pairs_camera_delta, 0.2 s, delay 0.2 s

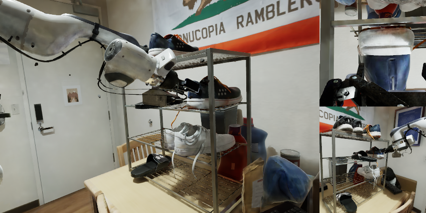R 125 -51 699, 75 31 58, -59 -8 80, 88. Camera 524, -7 -99 -12

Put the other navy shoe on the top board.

position x=+40 y=+5 z=+20 rotation rx=-1.0 ry=+1.1 rz=-0.7 grip=+1
